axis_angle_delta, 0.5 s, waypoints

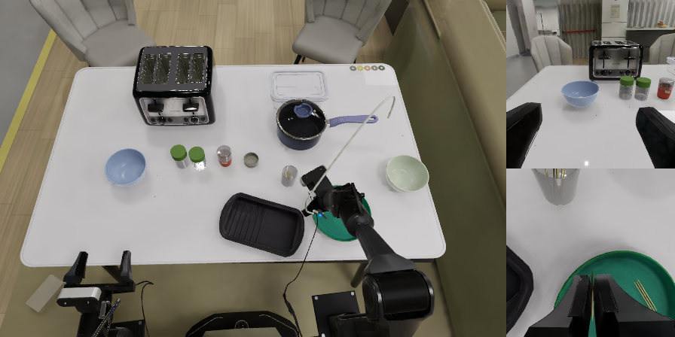R 351 -275 77, 41 2 -91, 43 -89 17, 1. L 186 296 185, 100 -1 -7, -1 -100 -5, 82. Camera 5 -46 975, 45 -3 -89, -6 -100 1

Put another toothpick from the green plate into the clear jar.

right position: 3.5 4.1 3.7; rotation: 0.45 -0.85 -0.27 22.6; gripper: 0.0
left rotation: -1.00 -0.09 -0.03 0.1
